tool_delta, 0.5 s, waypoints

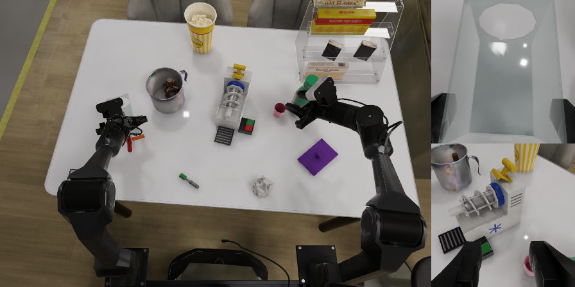R 240 737 436, -61 53 58, 69 0 73, 38. L -304 910 449, -19 81 56, 95 1 31, 78. Camera 978, 1 92 38, 100 -1 0

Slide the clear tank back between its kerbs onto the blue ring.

R500500500500500500501 L505501433498501504488
